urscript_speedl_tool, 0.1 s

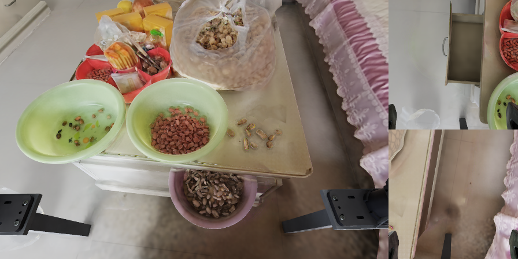R 413 160 343, -4 91 41, 100 1 8, 93. L -492 136 345, 0 86 51, 100 1 -2, 93. Camera 437, 1 85 53, 100 -1 0

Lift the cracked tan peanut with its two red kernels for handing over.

speedl(in_tool([-0.069, -0.119, 0.062, 0.03, -0.11, -0.16]), a=5) # right
rq_move(32) # right
speedl(in_tool([0.056, 0.031, 0.058, -0.18, 0.26, 0.35]), a=5) # left
rq_move(31) # left
